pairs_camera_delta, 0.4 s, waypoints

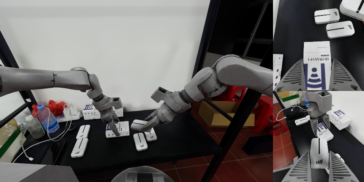R 47 168 557, -57 59 57, 37 -43 82, 61. L -116 229 689, 32 80 51, 11 51 -86, 93. Base. Camera 557, -1 -89 -46

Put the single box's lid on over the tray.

R: position x=+0 y=+0 z=+0 rotation rx=-0.1 ry=+0.0 rz=+0.0 grip=-6 | L: position x=-1 y=-25 z=-13 rotation rx=-0.1 ry=+0.1 rz=+0.3 grip=-4 | base forward=+0 left=+0 turn_left=+0.0
